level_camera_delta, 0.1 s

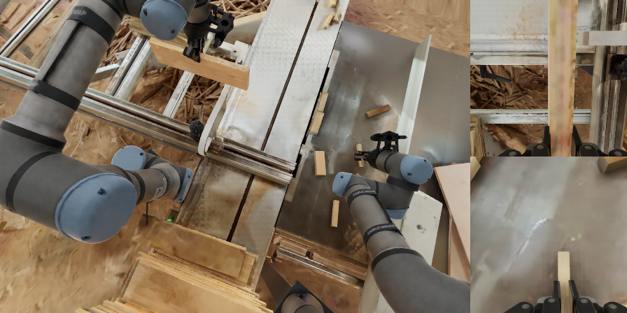R 508 959 284, -1 91 42, 100 0 1, 12. L -113 654 509, -9 100 2, -36 -2 -93, 21. Camera 996, 0 96 27, 100 0 0

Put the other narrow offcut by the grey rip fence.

R517476475500534500488 L419562553501500500479
